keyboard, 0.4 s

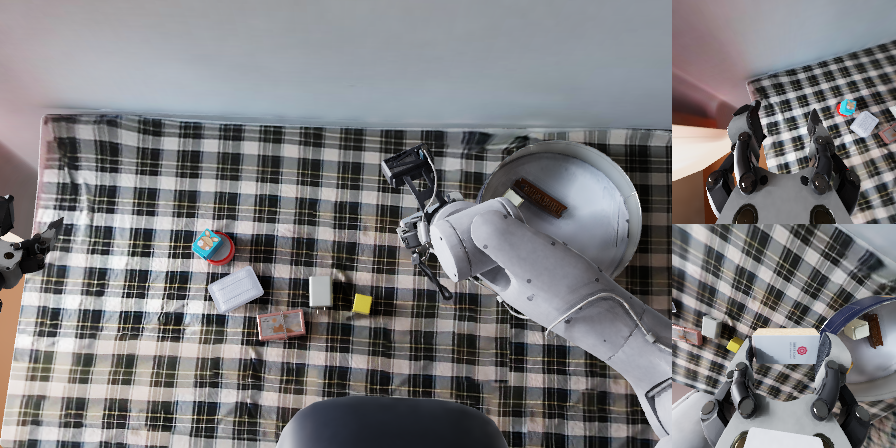R 138 1132 269, -15 94 31, 91 0 42, 85. L -418 1038 254, 28 53 80, 94 1 -33, 60. Camera 1256, 0 97 23, 100 0 0

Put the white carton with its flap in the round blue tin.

R> d107 f6 w4 e7 x41
